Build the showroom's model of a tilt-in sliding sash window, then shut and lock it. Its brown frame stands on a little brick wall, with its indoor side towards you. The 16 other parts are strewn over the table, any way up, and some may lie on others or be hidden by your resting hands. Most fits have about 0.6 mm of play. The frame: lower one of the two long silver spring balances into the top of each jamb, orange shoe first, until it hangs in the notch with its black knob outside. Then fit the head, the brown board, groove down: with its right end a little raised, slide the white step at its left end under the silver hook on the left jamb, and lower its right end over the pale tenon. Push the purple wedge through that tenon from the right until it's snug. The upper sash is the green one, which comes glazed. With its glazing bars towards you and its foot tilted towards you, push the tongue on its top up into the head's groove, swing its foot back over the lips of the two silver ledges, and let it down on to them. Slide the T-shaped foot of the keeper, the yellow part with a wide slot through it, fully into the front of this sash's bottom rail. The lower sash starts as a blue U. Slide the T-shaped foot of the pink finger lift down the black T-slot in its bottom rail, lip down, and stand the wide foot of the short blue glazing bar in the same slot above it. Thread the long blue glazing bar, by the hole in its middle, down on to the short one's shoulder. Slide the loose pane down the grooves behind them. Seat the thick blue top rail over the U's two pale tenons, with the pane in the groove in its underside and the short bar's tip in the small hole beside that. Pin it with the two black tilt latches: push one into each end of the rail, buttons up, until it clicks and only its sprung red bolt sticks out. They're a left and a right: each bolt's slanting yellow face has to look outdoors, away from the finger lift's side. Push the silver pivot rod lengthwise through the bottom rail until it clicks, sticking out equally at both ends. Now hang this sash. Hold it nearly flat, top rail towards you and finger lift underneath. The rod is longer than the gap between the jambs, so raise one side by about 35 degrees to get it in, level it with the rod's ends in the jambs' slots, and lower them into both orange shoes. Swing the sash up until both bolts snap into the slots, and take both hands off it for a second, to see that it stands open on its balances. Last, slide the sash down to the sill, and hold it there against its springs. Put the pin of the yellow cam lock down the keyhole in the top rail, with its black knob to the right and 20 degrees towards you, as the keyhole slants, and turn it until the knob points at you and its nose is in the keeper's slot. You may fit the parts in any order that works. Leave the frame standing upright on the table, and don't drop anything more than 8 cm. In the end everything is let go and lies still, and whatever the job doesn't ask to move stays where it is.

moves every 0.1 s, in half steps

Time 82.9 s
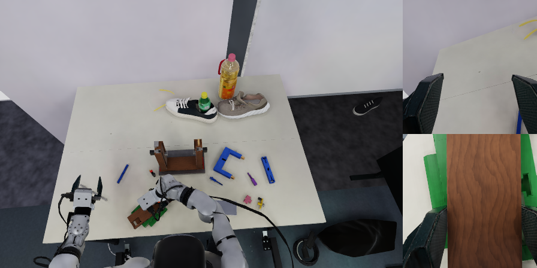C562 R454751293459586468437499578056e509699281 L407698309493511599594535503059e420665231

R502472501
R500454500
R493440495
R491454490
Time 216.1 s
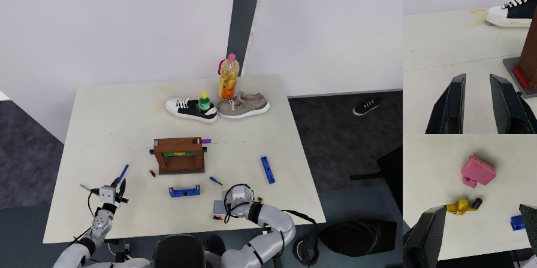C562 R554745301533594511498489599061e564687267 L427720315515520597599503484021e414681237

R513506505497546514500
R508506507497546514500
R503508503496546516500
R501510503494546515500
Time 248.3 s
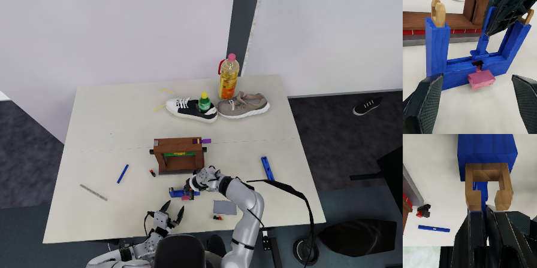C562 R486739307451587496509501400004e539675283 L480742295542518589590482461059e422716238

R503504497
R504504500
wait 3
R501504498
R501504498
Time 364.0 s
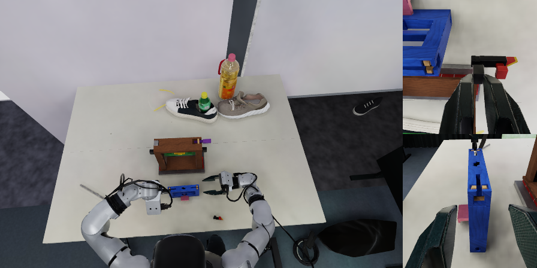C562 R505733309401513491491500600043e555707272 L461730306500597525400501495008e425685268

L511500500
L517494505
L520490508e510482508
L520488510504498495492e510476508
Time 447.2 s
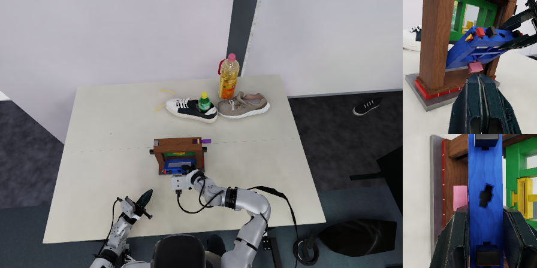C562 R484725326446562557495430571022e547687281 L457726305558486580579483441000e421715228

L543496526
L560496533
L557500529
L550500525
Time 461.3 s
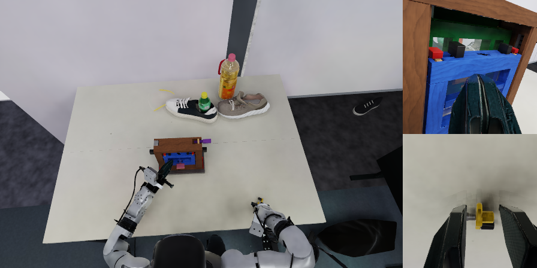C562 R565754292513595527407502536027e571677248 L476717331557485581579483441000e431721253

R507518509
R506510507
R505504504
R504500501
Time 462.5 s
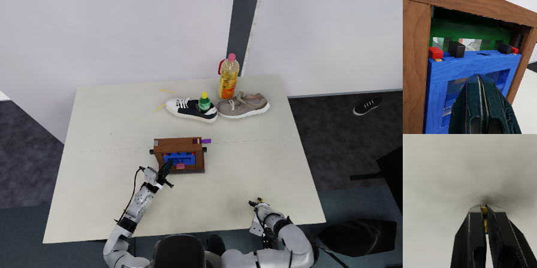C562 R567756293514595528407503536004e571678249 L476717331557485581579483441000e431721253

R499472502
R497454501
R496446500
R493464501
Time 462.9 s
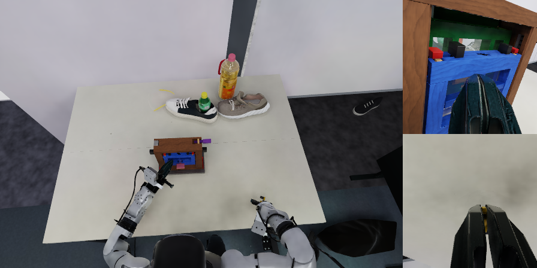C562 R567749293514595528407503537004e571675246 L476717331557485581579483441000e431721253

R493484501
R495498502
R494498504
R496496505
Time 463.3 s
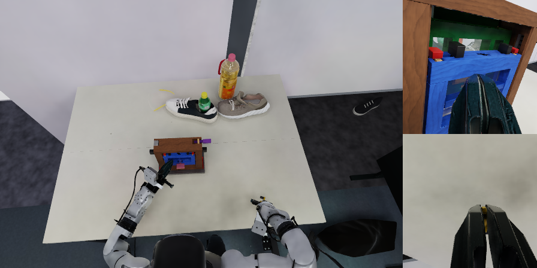C562 R567748292514595527407503536004e571675245 L476717331557485581579483441000e431721253

R496498505
R497498503
hold
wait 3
R476500501500488500497
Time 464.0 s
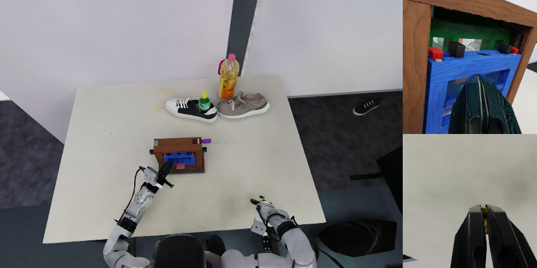C562 R566748293513595528407503536004e571675245 L476717331557485581579483441000e431721253

R455502499500478500497
R434502499499466497497
R425504500499460497497
R446502500499470497497
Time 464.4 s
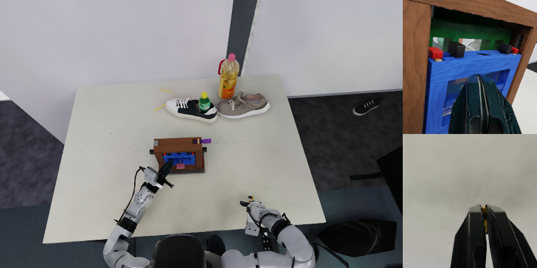C562 R555748292507595529402502518004e571676248 L476717331557485581579483441000e431721253

R446502500499472497497
R436502498499468497497
R444502499498472499496
R444502499499470497496
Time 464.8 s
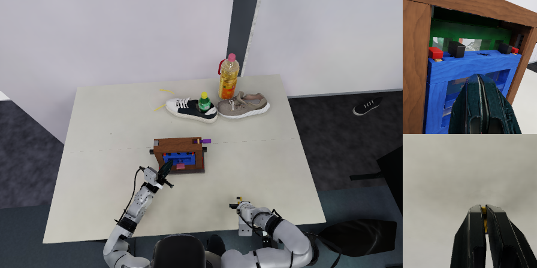C562 R545749292503596529400503501004e570677252 L476717331557485581579483441000e431721253

R434502497499466497496
R445502497499472497496
R447502498499472497496
R436502498499466497496
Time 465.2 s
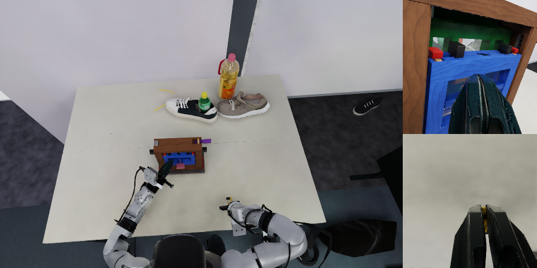C562 R536749292500596528401504486004e569679258 L476717331557485581579483441000e431721253

R446502495498472499496
R448502496499472497496
R438502499497466497496
R444502499498472499496e479522537
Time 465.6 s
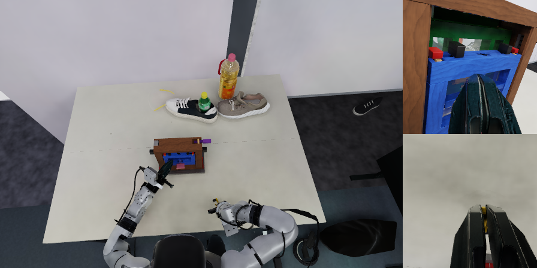C562 R522750291493596526407503463004e564682267 L476717331557485581579483441000e431721253

R449502499499474497496e476524533
R438500499498468499496
R444498501498472499496
R450500501499474497496
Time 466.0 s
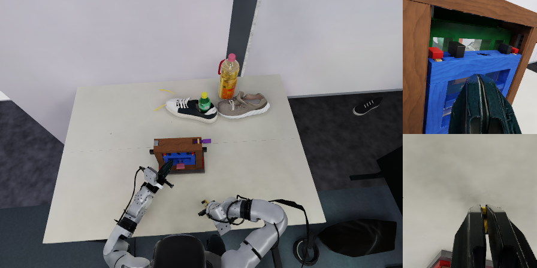C562 R513750291489597523414502449004e559686273 L476717331557485581579483441000e431721253

R442500500499470497496
R449500499498472499496
R457500500499478497496
R457500500499478497496
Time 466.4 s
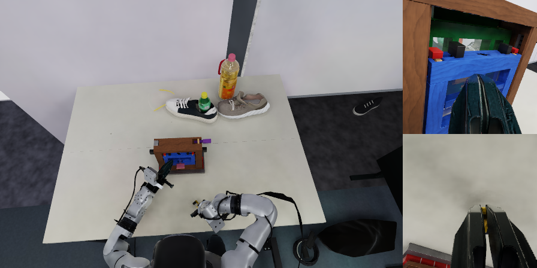C562 R503750291487597520424503435004e551687279 L476717331557485581579483441000e431721253

R454500501500478500496
R467500502498482499496
R473500502500484500496
R475498503501486498496
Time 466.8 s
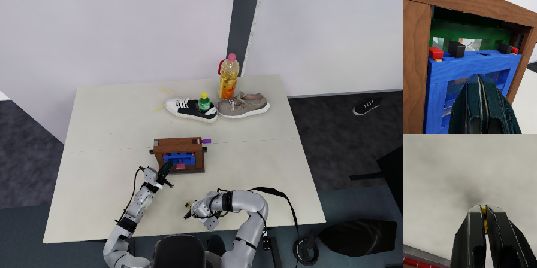C562 R497751290485597516431501427004e546688282 L476717331557485581579483441000e431721253

R480498503503488499496
R481498503503490499496
R484498502502490501496
R483498504502490501496
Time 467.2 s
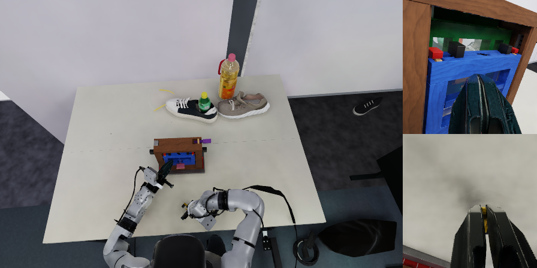C562 R494751290484598515436501423004e542688284 L476717331557485581579483441000e431721253

R483498504503490499496
R488496504503494499496
R494496504
R499498504
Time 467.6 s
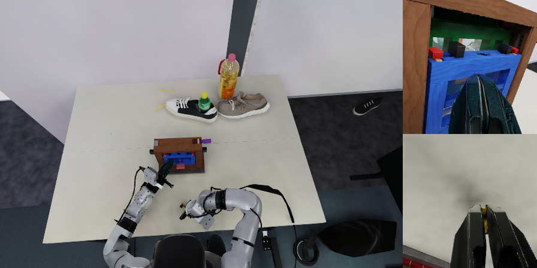C562 R492751290483598515438501422004e541688284 L476717331557485581579483441000e431721253

R499498504
R499498504
R499498504
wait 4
R500508500
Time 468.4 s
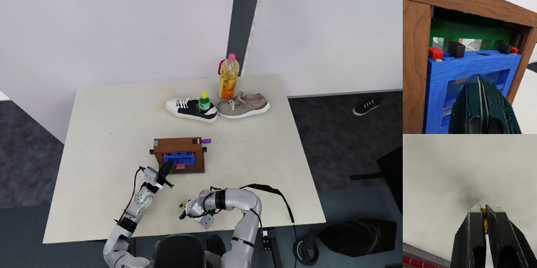C562 R492751291483597516439502421004e540688284 L476717331557485581579483441000e431721253

R500516500
R501520498
R503516499
R503516499
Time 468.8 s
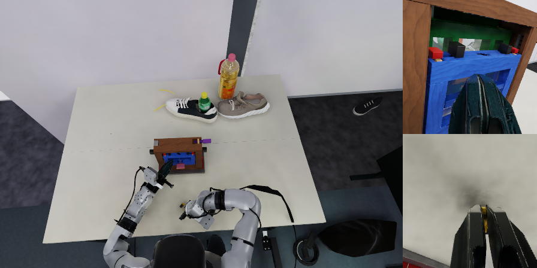C562 R492753291484597516439503421004e540689284 L476717331557485581579483441000e431721253

R500518500
R501516498
R501514498
R503512499
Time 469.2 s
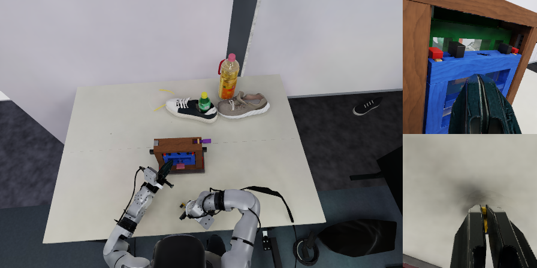C562 R492755291483597516439503421004e540691284 L476717331557485581579483441000e431721253

R501510498
R501508496
R504506495
R506506496
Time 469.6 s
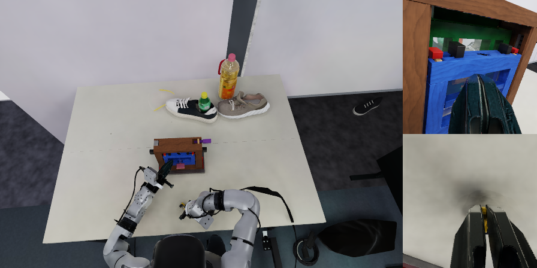C562 R491756291483597517438503421004e540691284 L476717331557485581579483441000e431721253

R504506495
R504506495
R504506495
R503504497
R503502499
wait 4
R500500500
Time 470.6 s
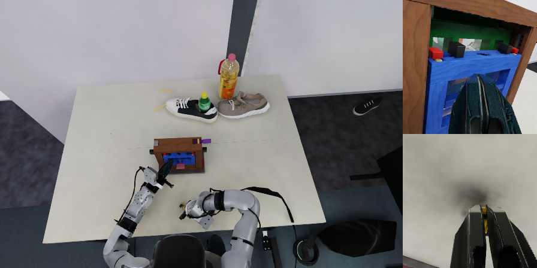C562 R491756291483597516438502422004e540691284 L476717331557485581579483441000e431721253

R500500500500500500518
R500500500500500500518
R492494503501502503512
R490492504
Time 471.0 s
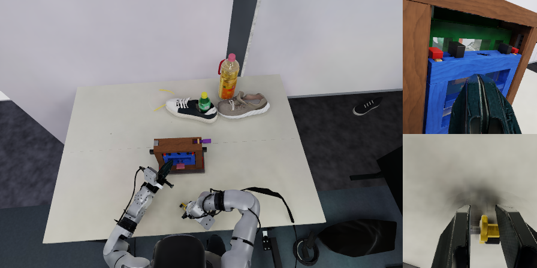C562 R493757290485598515438503421021e540692284 L476717331557485581579483441000e431721253

R491492505
R494492504
R496494505
R500480500
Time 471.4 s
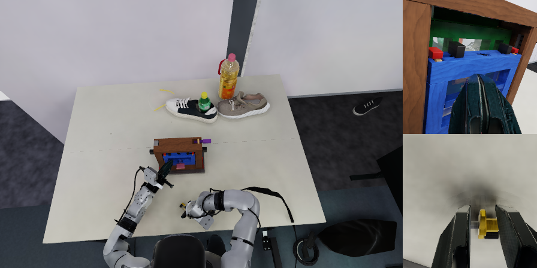C562 R492756291484597516438502422021e540691284 L476717331557485581579483441000e431721253

R506466496
R508458490
R508458486
R496468479492504510500 L503500475501502503534
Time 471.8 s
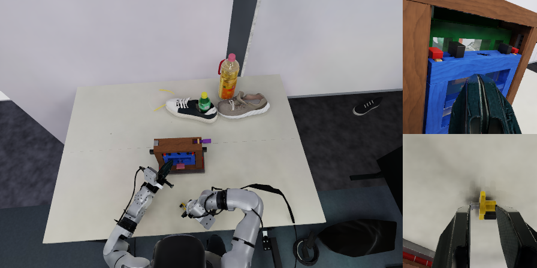C562 R493749290483597516437502422021e542687284 L476717331557486581579483441005e430721252

R484476470484510519500 L505502450503502503534
R472478467478516528500 L509502452514510514523
R468474466475520531500 L513502467523520522505
R467470469474522533500 L511510478527524528500
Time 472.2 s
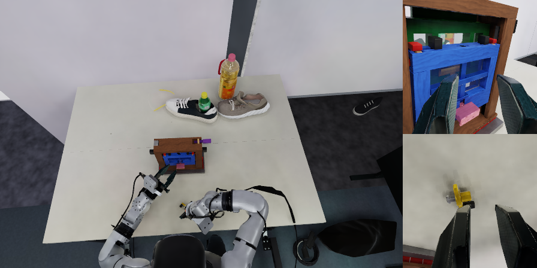C562 R489745285469595507431483430021e546687282 L477718324564484575575495434033e428720248

R468466472474522533500 L507518481527524530500
R470464477474524533500 L507516481529524531500
R471460480476524533500 L507516481529524531500
R472458484476524533500 L506518481527524530500
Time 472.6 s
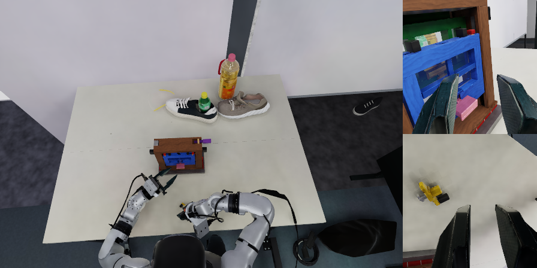C562 R484738282452588500427460445021e551688279 L478720321577485562564519425033e428720250

R473456487476524533500 L506520481527524530500
R477454493476526533500 L507520481527524530500
R480452496476526533500 L507520481527524528500
R484450502477526532500 L507520481527524530500
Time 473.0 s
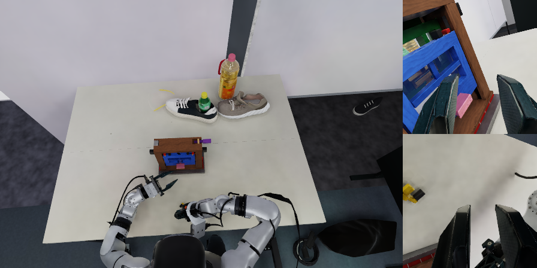C562 R480730282436577498429439464021e556688276 L479723317588490547547542422033e429719253

R485450505477526532500e523512481 L506520481525524529500
R490448509477528532500e523514479 L506520481525526529500
R490446513477528532500 L506522481525526529500
R494446519479528530500 L506522481527524530500
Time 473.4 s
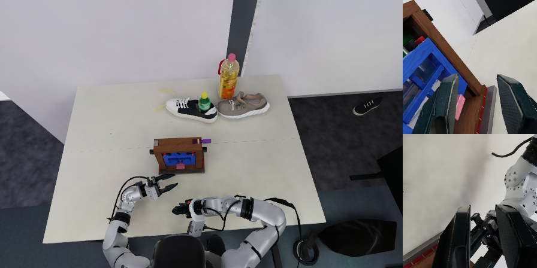C562 R479722284423564501437424485021e560689273 L480726314595500532525561425033e431718257

R498448521477528532500 L504522480527524530500
R504452523477528532500 L506522479525524529500
R506452524477528530500 L506522481525524529500
R510454528477528530500 L506522481525524529500
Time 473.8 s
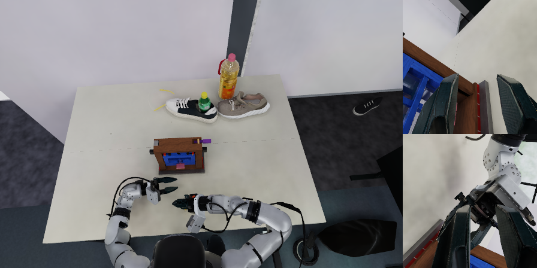C562 R479713289413549508451413506021e563689269 L481728311597513519503575434033e432716261

R514454529477530530500 L506522481525524529500
R517456533477530530500 L504522480525526529500
R520458536477530530500 L504522480525526529500
R524462538477530530500 L504522480525524529500
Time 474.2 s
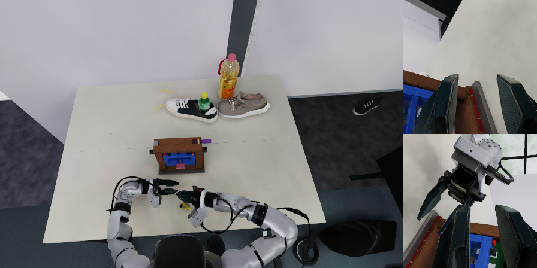C562 R483706295409536519469408525021e566687264 L481732308596528507480583448033e434713265

R529464540477530530500 L504522480525524529500
R533466541477530530500 L505518483527524528500
R537468543477530530500 L506514485528526526500
R541472542475530529500 L507516483527526528500
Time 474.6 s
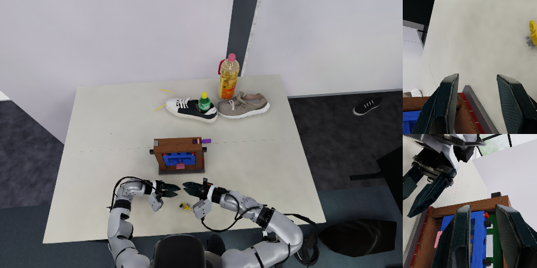C562 R488701301408525531488409539021e568686260 L482735305591542500461585464033e435712267

R543474543477530530500 L507516483527524528500
R546478542478532528500 L504516484527524530500
R550482542478532528500 L504516484527524528500
R555486541477530530500 L504516484527526528500
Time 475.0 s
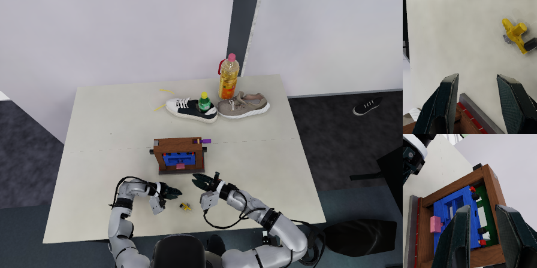C562 R497697309413515547514416553021e570683256 L482738301580560494440579488033e435712267

R557488540477530530500 L506512485527526528500
R560492539477530530500 L504516484527524530500
R562494538478532528500 L506514485527524528500
R566500535478532528500 L506514485527524528500
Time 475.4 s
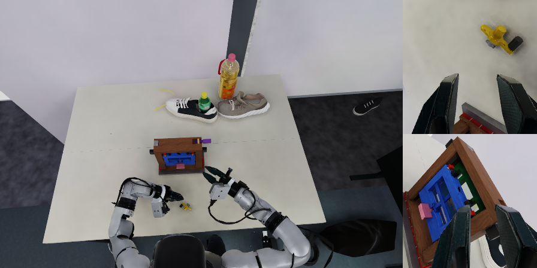C562 R507696316421509561537428559021e571682252 L483740298567574494427567512033e435712267

R567506531478532528500 L504516484526524528500
R571514528477532530500 L505516483526524528500
R573516527477532530500 L506520481525524529500
R575522524478532528500 L506518481525524529500
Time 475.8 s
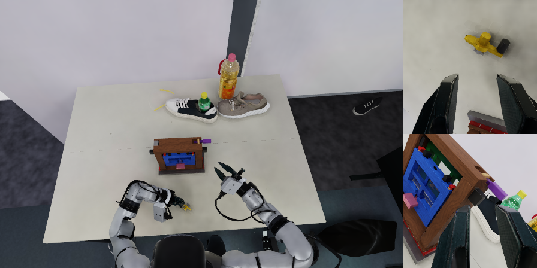C562 R517698321431506572557443559021e572680249 L483743296555584498421553531033e436712267

R575524522478532528500 L505518483525524529500e493486506
R577530518478532528500 L505518483525524529500e493482508
R578534514476532527500 L505520483525526529500
R579538508477532525500 L507518483523524524500
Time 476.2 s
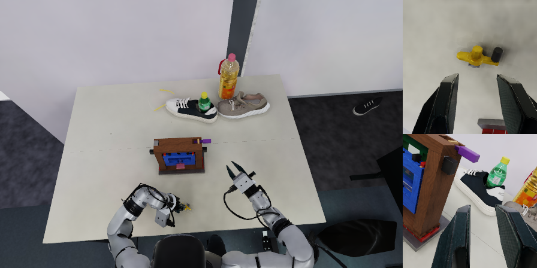C562 R531704324447507584577464552021e572679248 L484746293537593505420529552033e435710268

R578540505477532525500 L503514488521520523500
R553528502485522516500 L503508493514512514500e497484507
R546528499488520514500 L503504497506506507500e494482509
R543530496488518513500
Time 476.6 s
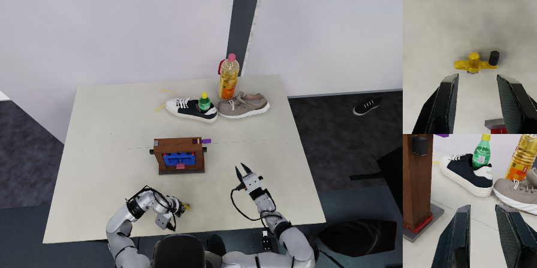C562 R540709324457510590587478544021e572679247 L484747292530595511422518560033e435709269

R545532495487518512500 L503502497
R538524496490514509500
R530522495491512507500
R526520495491512505500
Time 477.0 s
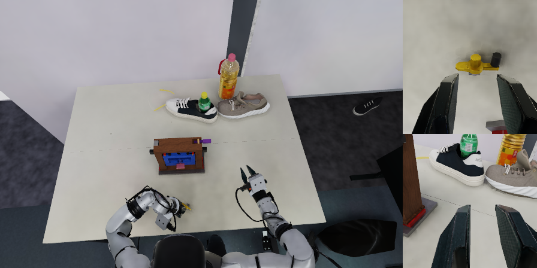C562 R545712324463513592591486539021e572680246 L484747292530595510422518560033e434708269

R524518494492510503500
R522518494492508503500
R522518494494508504500
R520516493494508504500
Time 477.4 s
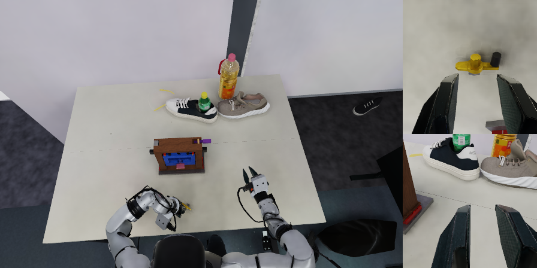C562 R548715324468515593594491534021e572680246 L484747292530595510422518560033e435708269

R520516493495508502500
R513514494496504500500
R510508496
R508506497
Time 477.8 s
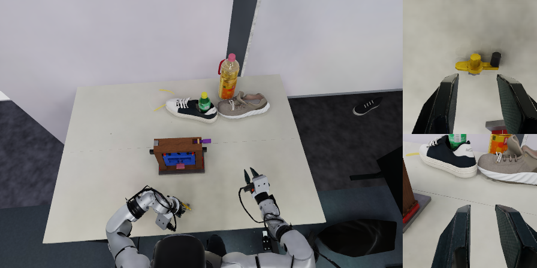C562 R549716323469516594594493532021e572680246 L484747292530595510422518560033e435708269

R508506497
R508506497
R508506497
R506506496
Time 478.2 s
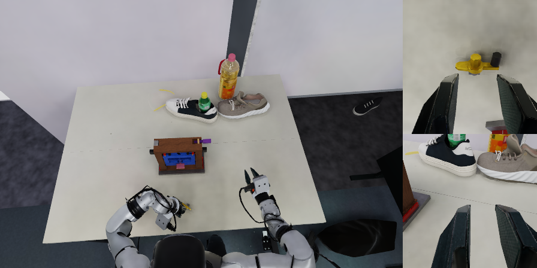C562 R549717323469517594594493532021e572680246 L484747292530595510422519560033e435708269

R503502497
hold
hold
hold
hold
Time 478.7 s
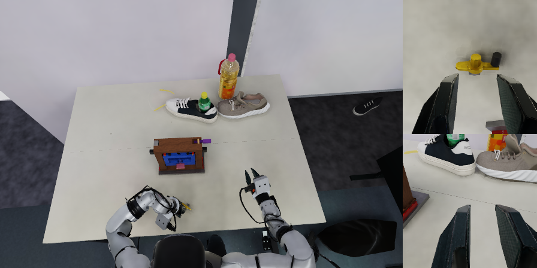C562 R550717323470517594594492532021e572680246 L484747292530595510422519560033e435708269

L505516504500500500484
L512530507498502499484
L509532510502502501491
L501524509
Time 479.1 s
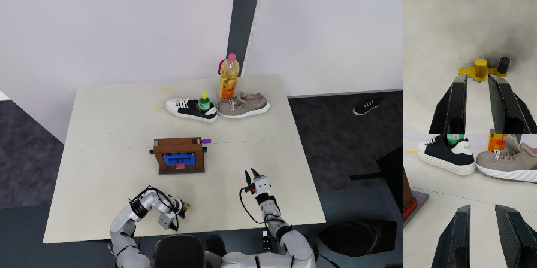C562 R550717323470517594595492532021e572679246 L486751292532595508423520560018e437711269

L498518506
L500516504
L500516504e499496502
L502514505e499494504
